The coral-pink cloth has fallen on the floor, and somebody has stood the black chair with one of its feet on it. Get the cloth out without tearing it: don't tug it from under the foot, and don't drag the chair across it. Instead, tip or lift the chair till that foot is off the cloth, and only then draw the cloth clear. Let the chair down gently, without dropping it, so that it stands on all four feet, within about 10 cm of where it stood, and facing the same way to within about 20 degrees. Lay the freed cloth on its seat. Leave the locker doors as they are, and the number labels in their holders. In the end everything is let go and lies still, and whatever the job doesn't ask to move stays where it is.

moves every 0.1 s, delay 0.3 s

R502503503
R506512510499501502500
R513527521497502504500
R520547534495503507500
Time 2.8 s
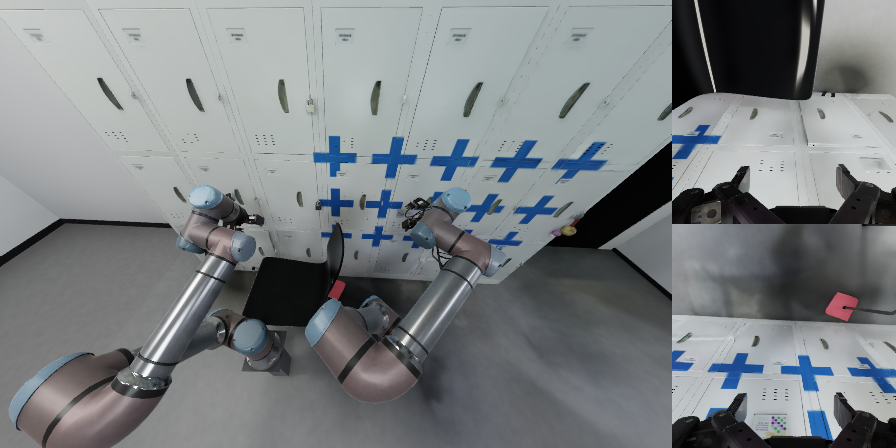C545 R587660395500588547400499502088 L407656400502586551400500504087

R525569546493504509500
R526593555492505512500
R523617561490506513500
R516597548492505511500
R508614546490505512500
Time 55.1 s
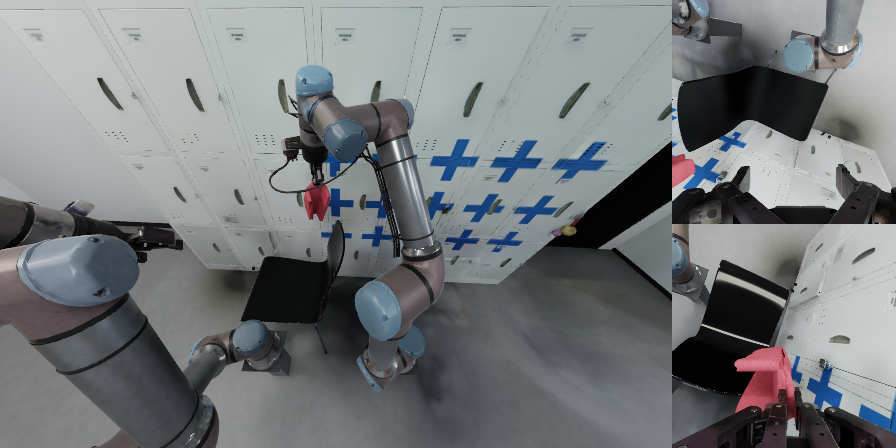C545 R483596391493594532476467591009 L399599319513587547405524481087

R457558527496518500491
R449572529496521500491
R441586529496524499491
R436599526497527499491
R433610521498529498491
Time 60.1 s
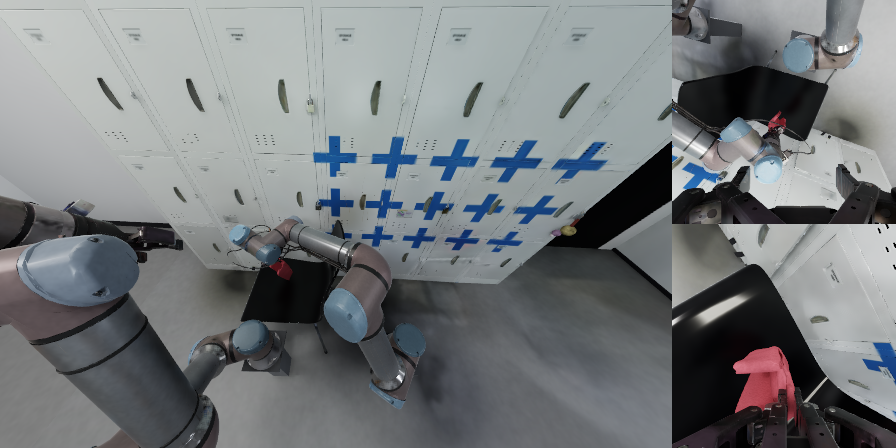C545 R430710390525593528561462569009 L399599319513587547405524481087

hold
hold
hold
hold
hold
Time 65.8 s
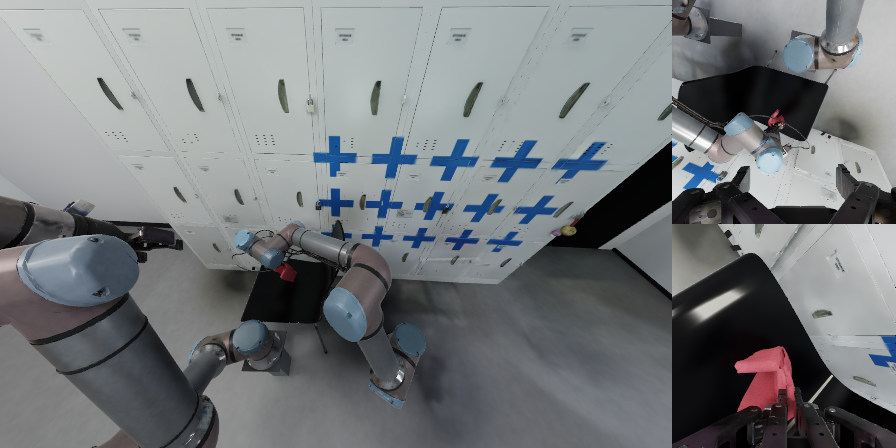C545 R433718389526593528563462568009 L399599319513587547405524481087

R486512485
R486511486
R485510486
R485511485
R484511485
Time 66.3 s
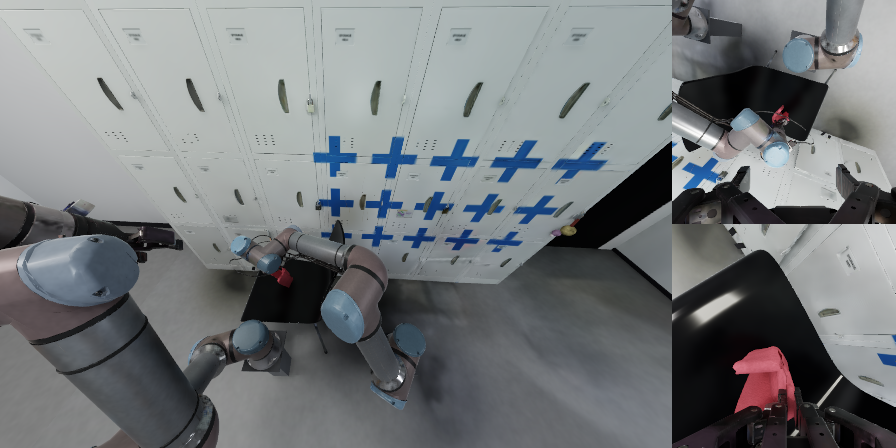C545 R430722385526593527563462568009 L399599319513587547405524481087

R485511485
R485512486
R485514486
R485515485
R486515486
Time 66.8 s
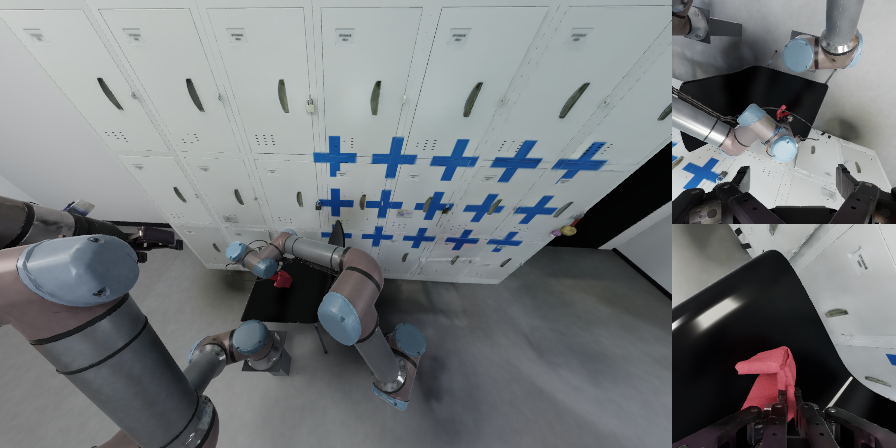C545 R425725381526593528563462567009 L399599319513587547405524481087

R486516486
R487516486
R487516486
R487515486
R487515486
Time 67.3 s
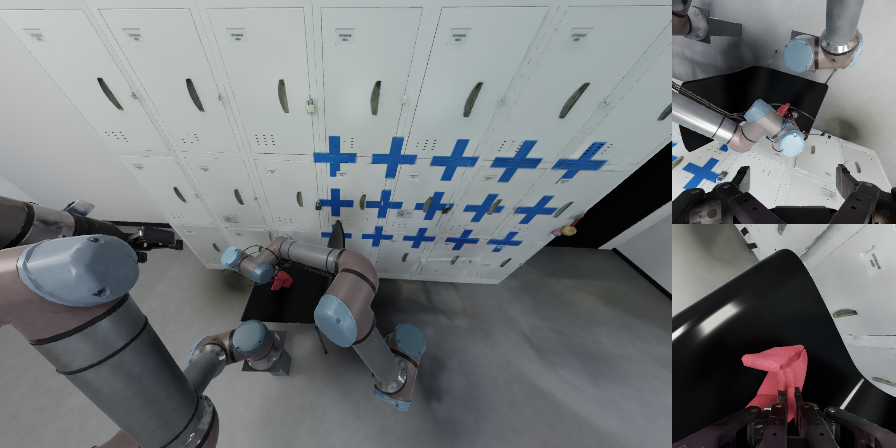C545 R421729377526593528563462567009 L399599319513587547405524481087

R486515486
R485515486
R486515487
R486515486
R486515486
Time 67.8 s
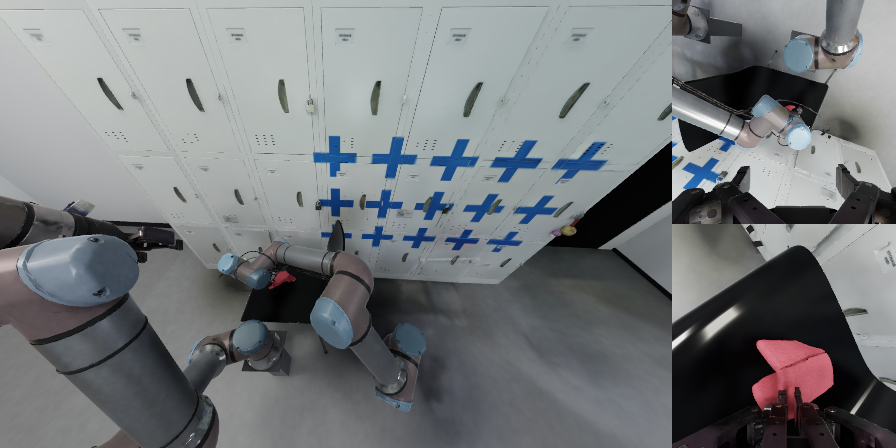C545 R418734373526593528563462568009 L399599319513587547405524481087

R486515486
R486514487
R486514486
R485514486
R485514486
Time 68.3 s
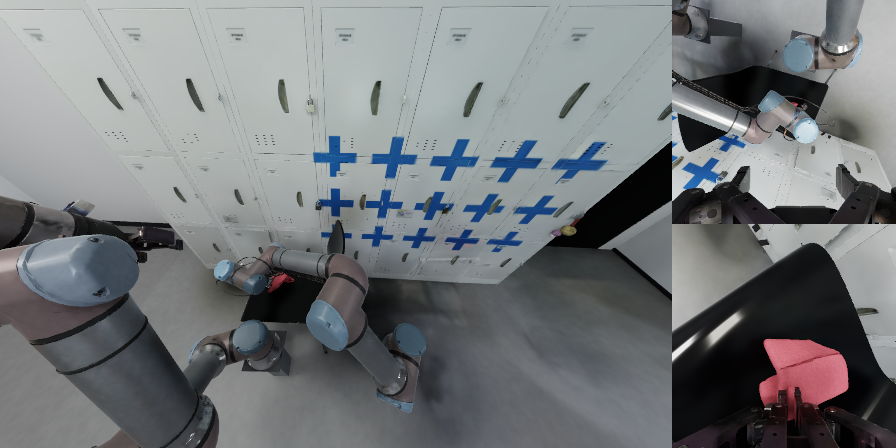C545 R414738369526593528563462568009 L399599319513587547405524481087

R486513486
R485513486
R485513486
R485513485
R486512486
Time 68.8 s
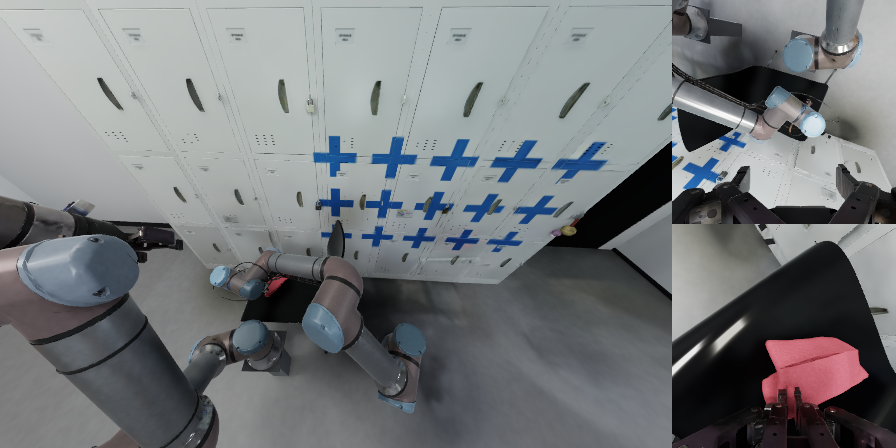C545 R410742365526593528563462568009 L399599319513587547405524481087

R486512485
R485512485
R488509488500500500535
R491506492500500500535
R495503495500500500535
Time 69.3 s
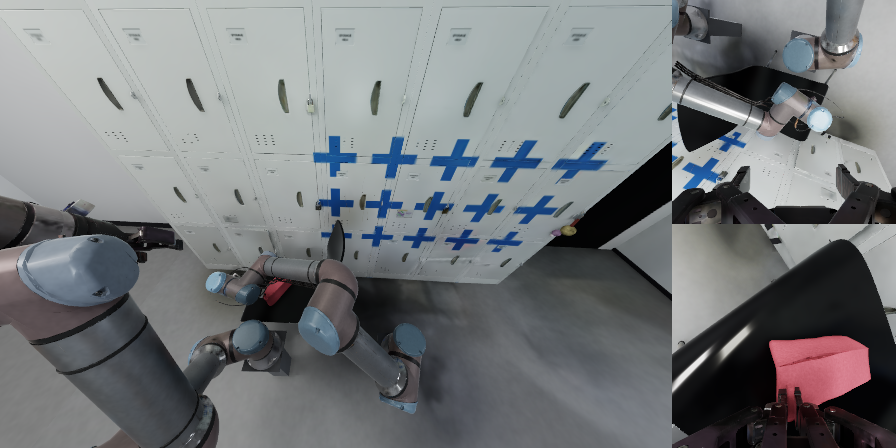C545 R406746361526593528563462567009 L399599319513587547405524481087

R497501497500500500535
R498501498500500500524
R499500499500500500508
hold
hold
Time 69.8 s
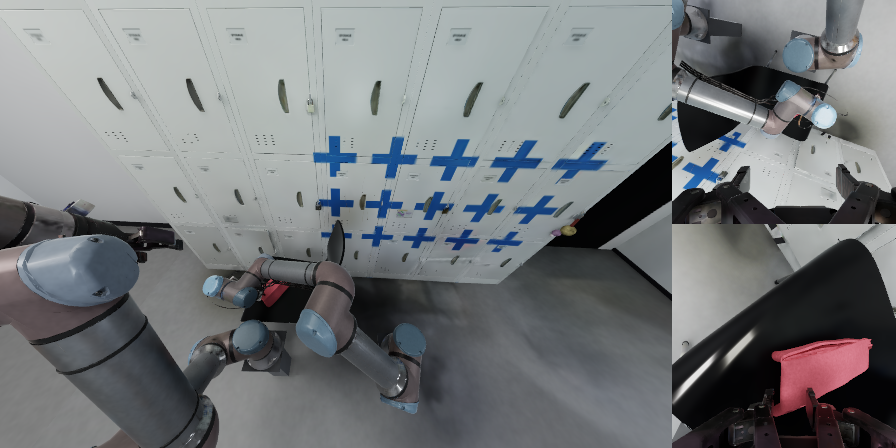C545 R404748359526592528563462567040 L399599319513587547405524481087

hold
hold
hold
hold
hold
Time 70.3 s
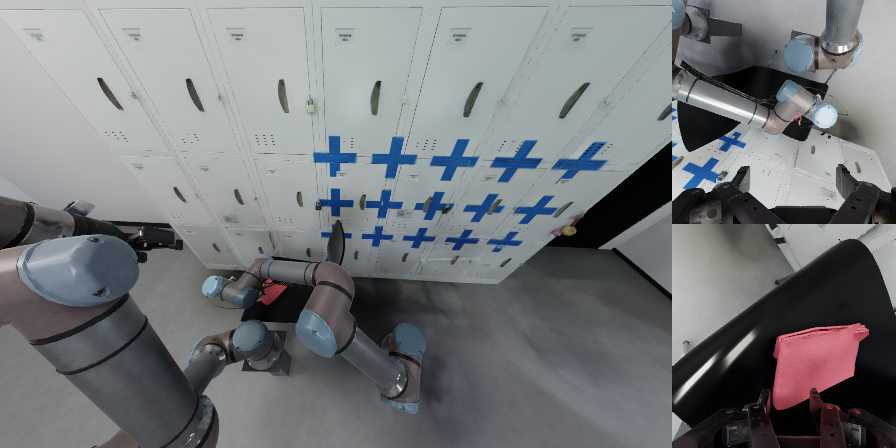C545 R404748358526592528563462567044 L399599319513587547405524481087

R499494500500500500509
R499488499500500500509
R498482498500500500509
R497478498500500501509
R497475497500500501514
R497475497500500501513
R497474497500500501513
R497475497500500500513
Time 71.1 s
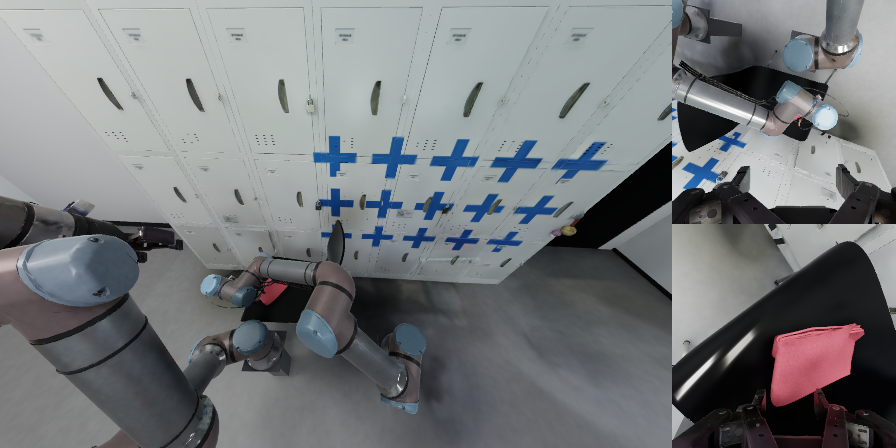C545 R404745358526592527563462567053 L399599319513587547405524481087

R496474497500500500516
R496474497500500500513
R496474497500500500513
R497474497500500501513
R497474497500500501511
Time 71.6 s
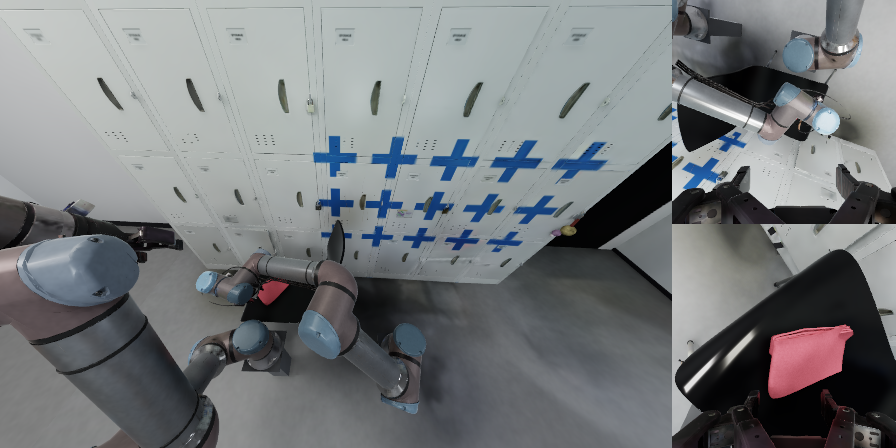C545 R403738357526593527563462568066 L399599319513587547405524481087

R498474498500500501509
R499473499500500500509
R499474499500500500509
R499480499
R499486499
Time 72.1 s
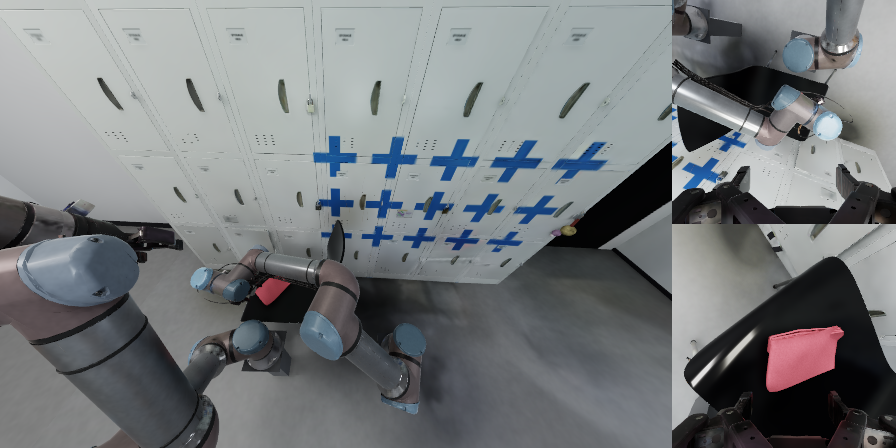C545 R402731357526593527563462568082 L399599319513587547405524481087

R499491500
R499494500
R500497500
hold
hold
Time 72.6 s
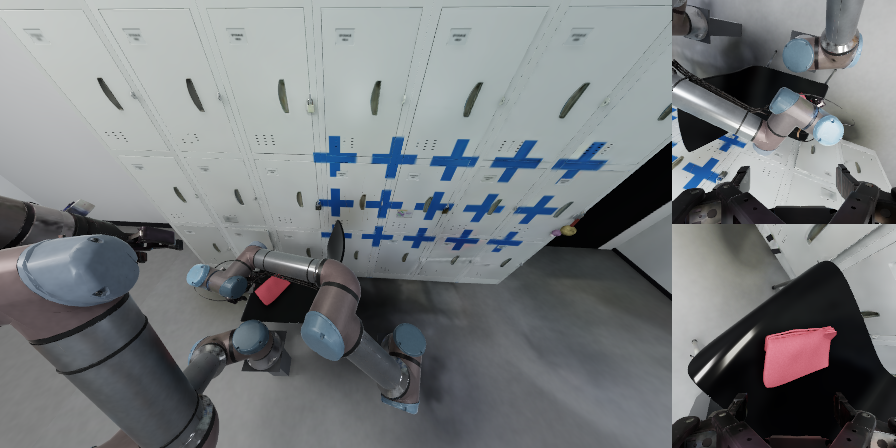C545 R402726356526593527563462568088 L399599319513587547405524481087

hold
hold
hold
hold
hold
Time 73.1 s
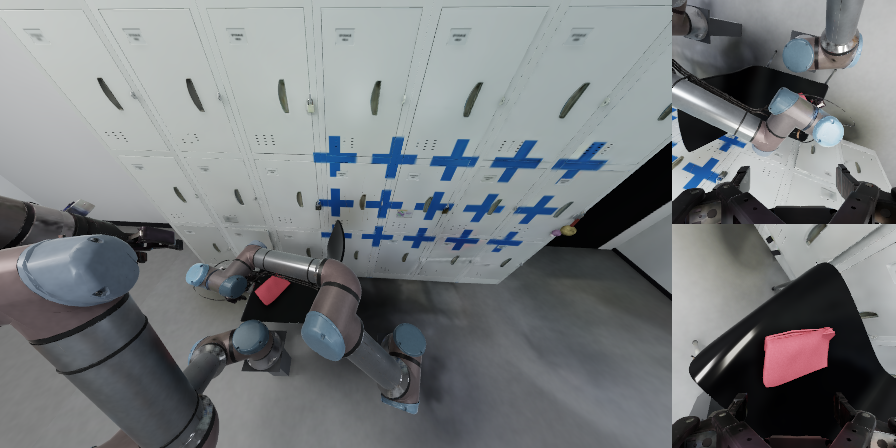C545 R402725356526593527563463568088 L399599319513587547405524481087

hold
hold
hold
hold
hold
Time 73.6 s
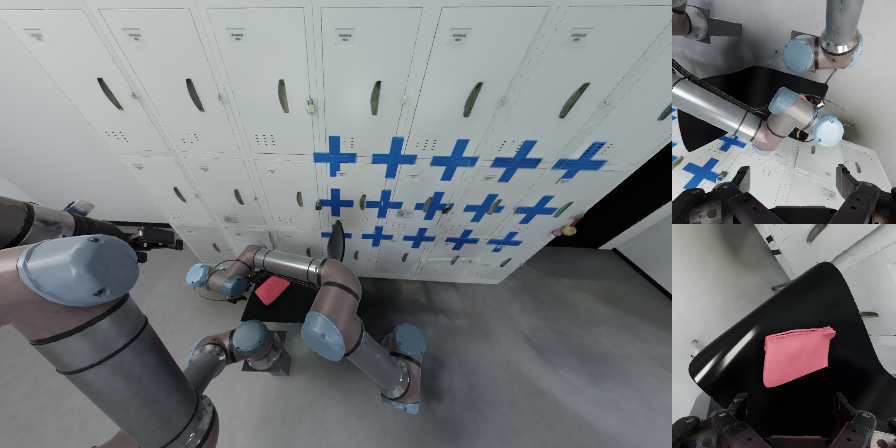C545 R402725356526593527563462568088 L399599319513587547405524481087

hold
hold
hold
hold
hold
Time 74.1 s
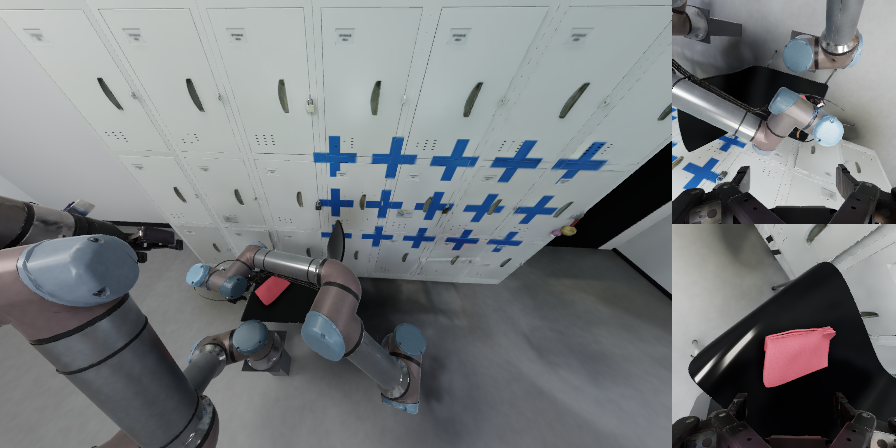C545 R402725356526593527563462568088 L399599319513587547405524481087

hold
hold
hold
hold
hold
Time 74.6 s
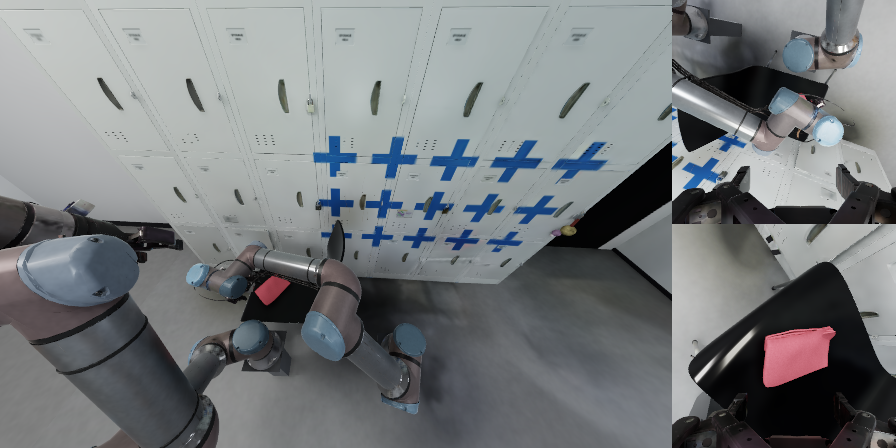C545 R402725356526593527563462568088 L399599319513587547405524481087

done
